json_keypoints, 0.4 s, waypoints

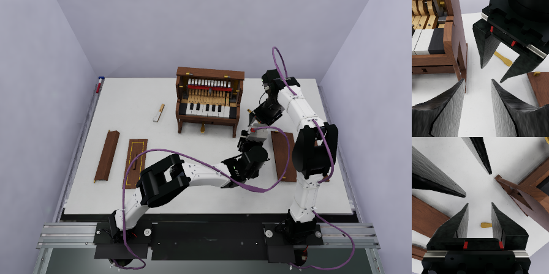R 392 -186 133, 12 11 -99, 73 66 16, 35. L 339 -151 173, 99 -11 -5, -11 -99 -3, 30. Camera -159 19 971, 51 -1 -86, 1 -100 1
{"right": {"points": [378.2, -198.8, 251.1, 372.0, -204.4, 128.3, 412.3, -167.7, 136.9]}, "left": {"points": [220.2, -137.8, 179.0, 336.6, -175.8, 172.3, 342.2, -126.3, 173.8]}}

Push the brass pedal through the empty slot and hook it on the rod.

{"right": {"points": [409.0, -209.4, 226.9, 424.6, -223.0, 105.5, 448.6, -173.9, 115.8]}, "left": {"points": [216.5, -148.7, 183.8, 334.0, -183.5, 179.8, 338.0, -133.2, 180.0]}}
